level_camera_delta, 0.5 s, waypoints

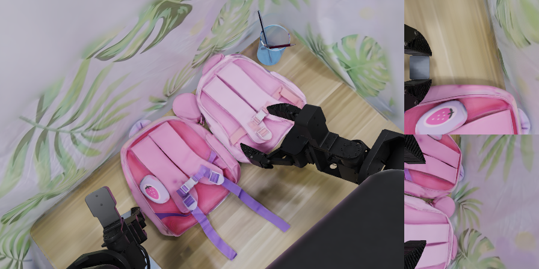R 118 763 252, -68 55 48, 59 2 81, 105. L -196 904 50, -20 92 34, 87 1 49, 35. Camera 987, 0 96 29, 100 0 0

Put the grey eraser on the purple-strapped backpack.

L543482641501509500465
